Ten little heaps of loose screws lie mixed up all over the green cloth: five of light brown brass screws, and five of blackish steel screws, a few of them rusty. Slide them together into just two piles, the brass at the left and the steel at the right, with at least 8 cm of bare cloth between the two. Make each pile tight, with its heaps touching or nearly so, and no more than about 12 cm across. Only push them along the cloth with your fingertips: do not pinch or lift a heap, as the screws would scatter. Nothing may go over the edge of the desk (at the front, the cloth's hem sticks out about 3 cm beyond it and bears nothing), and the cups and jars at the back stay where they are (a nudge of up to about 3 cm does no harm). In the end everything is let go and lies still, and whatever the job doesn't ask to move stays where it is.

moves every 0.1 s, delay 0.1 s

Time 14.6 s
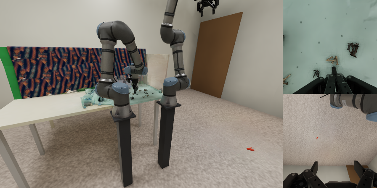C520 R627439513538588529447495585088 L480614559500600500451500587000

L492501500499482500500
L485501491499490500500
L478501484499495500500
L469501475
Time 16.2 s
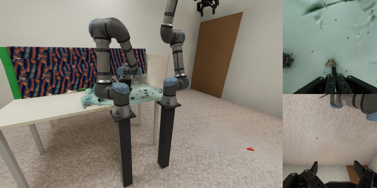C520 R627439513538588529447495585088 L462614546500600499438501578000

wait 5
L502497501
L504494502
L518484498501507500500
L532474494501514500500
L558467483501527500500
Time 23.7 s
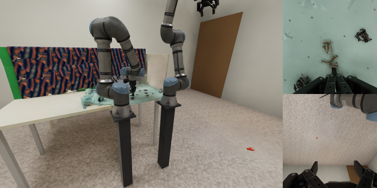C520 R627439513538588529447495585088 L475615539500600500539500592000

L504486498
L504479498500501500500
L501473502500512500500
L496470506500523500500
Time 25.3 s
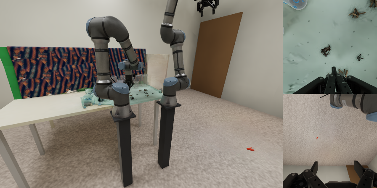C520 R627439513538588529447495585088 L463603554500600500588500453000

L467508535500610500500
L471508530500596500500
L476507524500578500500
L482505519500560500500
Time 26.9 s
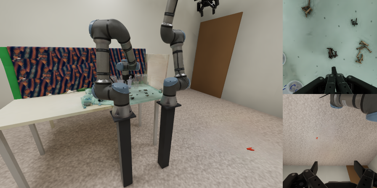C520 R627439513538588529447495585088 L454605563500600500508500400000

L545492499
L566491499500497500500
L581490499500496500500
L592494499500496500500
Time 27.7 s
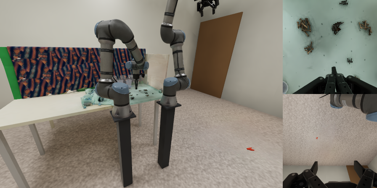C520 R627439513538588529447495585088 L488604563500600500513500401000

L554508499
L534505499
L520503499
L510502500
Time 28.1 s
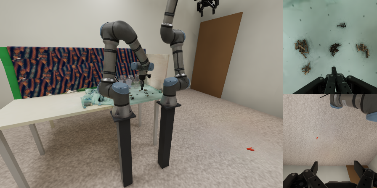C520 R627439513538588529447495585088 L500605563500600500514500401000

L505501500
L503501500
hold
hold
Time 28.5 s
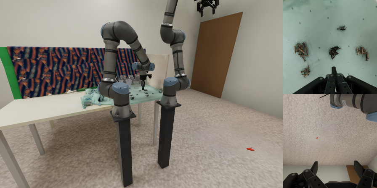C520 R627439513538588529447495585088 L502606563500600500514500401000

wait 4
L499508501500506500500
L499516502500513500500
L499524502500516500500
L498531502500517500500
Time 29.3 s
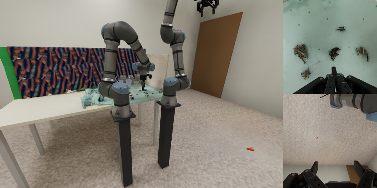C520 R627439513538588529447495585088 L502608563500600500508500400000

L498527501500513500500
L498522500500508500500
L502514499500504500500
L507508499
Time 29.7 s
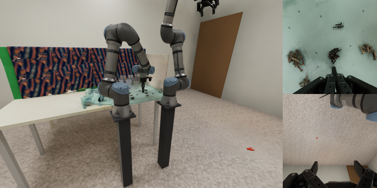C520 R627439513538588529447495585088 L502614564500600500498500400000

L519505498
L531503498
L541501498
L547501498
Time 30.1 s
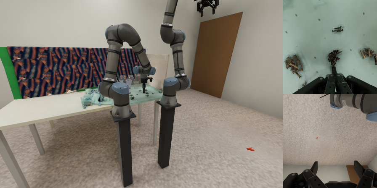C520 R627439513538588529447495585088 L507615563500600500498500400000

L541500498
L534500498
L522500498
L513500499
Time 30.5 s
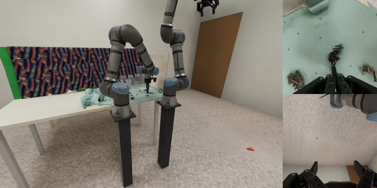C520 R627439513538588529447495585088 L517615563500600500498500400000

L507501499
L503501499
hold
hold
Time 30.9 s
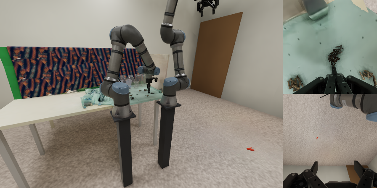C520 R627439513538588529447495585088 L518615563500600500498500400000

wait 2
L493496498
L487491497
L466479490500497500500
L446468483500494500500
L426465474500491500500
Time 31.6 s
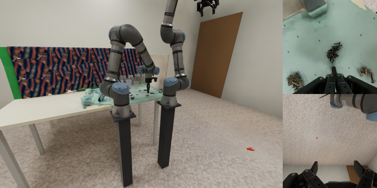C520 R627439513538588529447495585088 L514612562500600500499500400000

L411465468500488500500
L407478465500488500500
L408490465500488500500
L426498471500490500500
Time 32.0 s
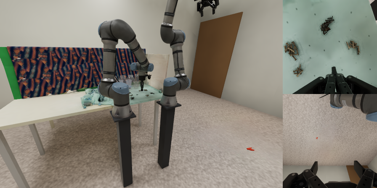C520 R627439513538588529447495585088 L493605554500600500508500400000

L444503478500493500500
L465503486500495500500
L480502492
L490501496
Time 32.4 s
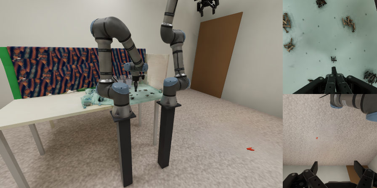C520 R627439513538588529447495585088 L481606549500600500514500401000

L495500498
L497499499
L499499500
hold
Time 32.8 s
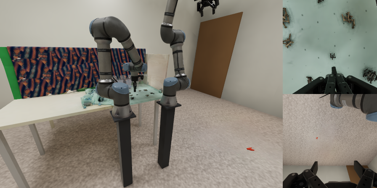C520 R627439513538588529447495585088 L479606548500600500515500401000

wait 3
L501508500
L501516500
L500525500
L500531499
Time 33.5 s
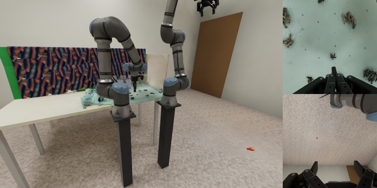C520 R627439513538588529447495585088 L480607549500600500515500401000

L500528499
L500522499
L504515500
L508509500
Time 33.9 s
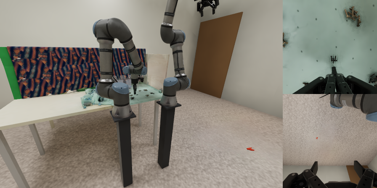C520 R627439513538588529447495585088 L480614549500600500515500401000

L519505502
L529503503
L543502506
L552501508
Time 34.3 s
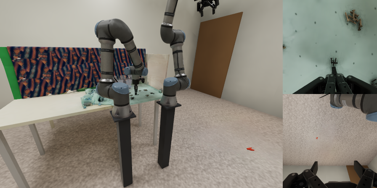C520 R627439513538588529447495585088 L484615549500600500515500401000

L555501508
L555501507
L545501506
L536501504
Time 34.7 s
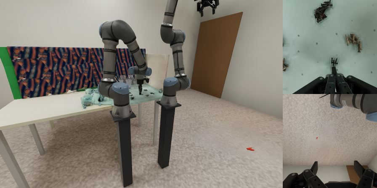C520 R627439513538588529447495585088 L497615551500600500515500401000

L523501502
L514501501
L507501500
L504501500
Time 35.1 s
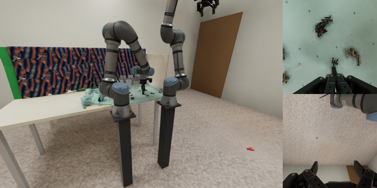C520 R627439513538588529447495585088 L503615552500600500515500401000

L502501500
hold
hold
hold
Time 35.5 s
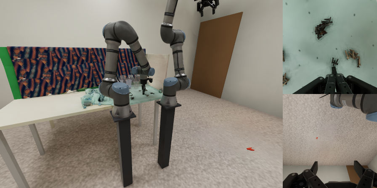C520 R627439513538588529447495585088 L503615552500600500515500401000

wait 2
L498500499500497500500
L498500498500494500500
L500500495500483500500
L503500492500472500500
L508499495501475500500
L512499498501481500500
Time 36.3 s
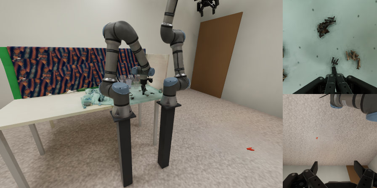C520 R627439513538588529447495585088 L503615551500600499529500404000

L523499505501489500500
L533499512500494500500
L542500517
L547500519
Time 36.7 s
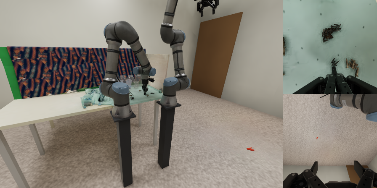C520 R627439513538588529447495585088 L509615552500600500538500408000

L542500517
L535500514
L523500509
L514500505
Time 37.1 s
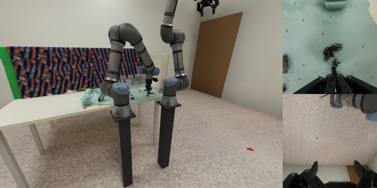C520 R627439513538588529447495585088 L519615556500600500539500408000

L507500503
L504500501
L502500501
hold
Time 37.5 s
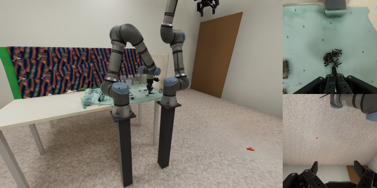C520 R627439513538588529447495585088 L521615557500600500539500408000

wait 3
L493496499500501500500
L487492500500502500500
L466482502500507500500
L446472504501511499500
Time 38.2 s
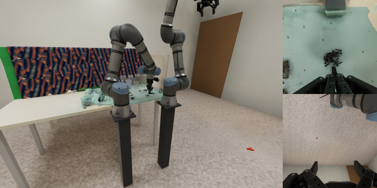C520 R627439513538588529447495585088 L519614557500600499538500407000

L424466508501516499500
L409463510500519500500
L399470512500522500500
L393478513500523500500
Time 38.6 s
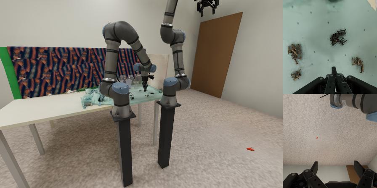C520 R627439513538588529447495585088 L501606559500600500525500403000

L390489513500524500500
L389497513500524500500
L395504512500523500500
L401507511500522500500
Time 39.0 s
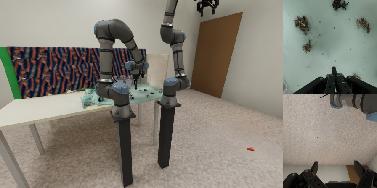C520 R627439513538588529447495585088 L475604563500600500506500400000

L422507509500517500500
L442507507500512500500
L464504505500508500500
L479502503500504500500
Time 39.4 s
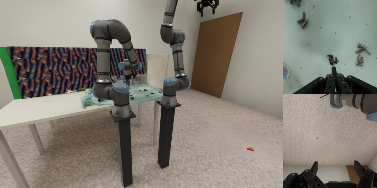C520 R627439513538588529447495585088 L457605564500600499492499400000

L489501502
L494500501
L497500501
hold
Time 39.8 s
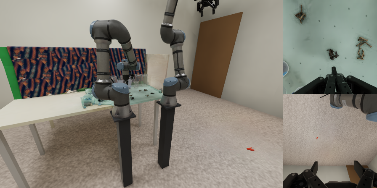C520 R627439513538588529447495585088 L454606565500600499490499400000

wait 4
L500508500
L500516500
L500524499
L500531498
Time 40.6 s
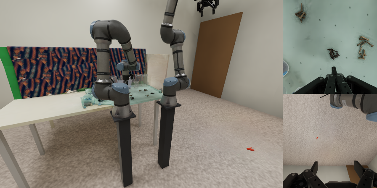C520 R627439513538588529447495585088 L454608565500600500490500400000

L500527498
L500522499
L504514498
L507508498
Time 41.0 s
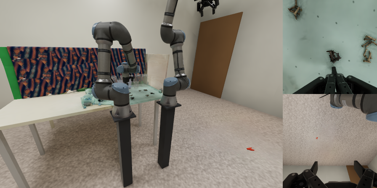C520 R627439513538588529447495585088 L454614565500600500490500400000

L519505497
L529503496
L541502494
L551501493
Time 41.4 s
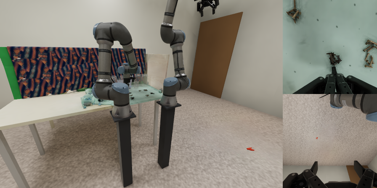C520 R627439513538588529447495585088 L459615565500600500490500400000

L557500492
L561500492
L559500492
L555500492
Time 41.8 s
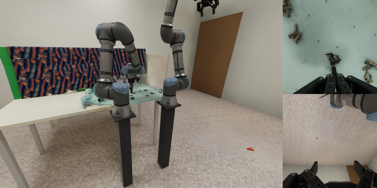C520 R627439513538588529447495585088 L473615563500600499490499400000

L544500494
L534500495
L523500496
L514500498
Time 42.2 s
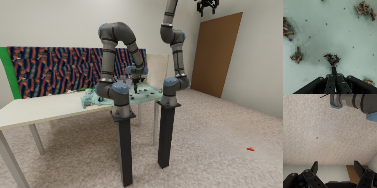C520 R627439513538588529447495585088 L483615562500600500490500400000

L508500499
L504500499
L502500499
hold
